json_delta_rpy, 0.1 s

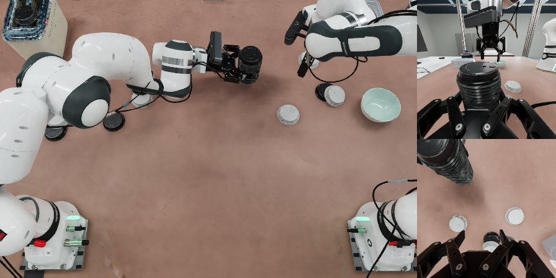R 526 -316 133, 0 -2 -100, 87 -50 1, 89. L 552 -128 102, 1 -97 -22, -100 -2 0, 84. Camera -97 15 1034, 36 1 -93, 0 -100 -1

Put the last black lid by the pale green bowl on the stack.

{"right": {"position": {"x": -2.0, "y": -11.1, "z": -9.9}, "rotation": {"roll": 0.1, "pitch": 0.0, "yaw": 1.6}}, "left": {"grip": 0.82}}
